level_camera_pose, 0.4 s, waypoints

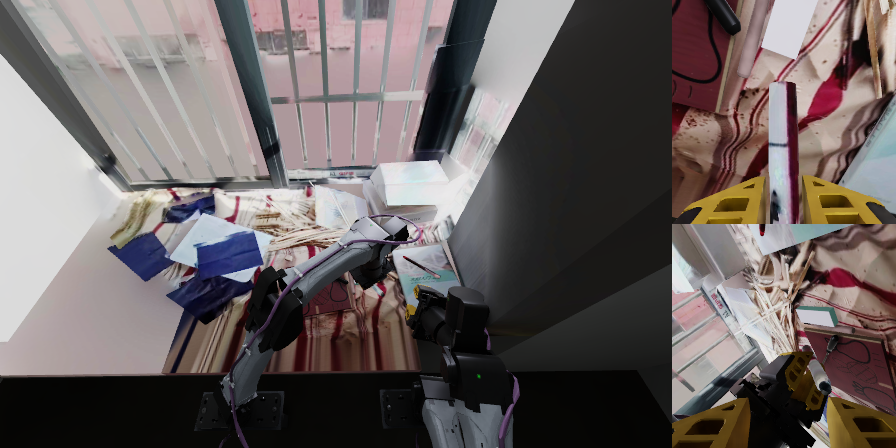R 178 614 256, -19 62 76, -32 69 -65, 35. L 83 695 346, 6 100 7, 87 -8 48, 14. Camera 821, -2 78 63, 100 2 0
R545653314481562576468569435035 L521674337506600507587492548014

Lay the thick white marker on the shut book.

R556648306502570571463566435035 L529673338508598517596488524009
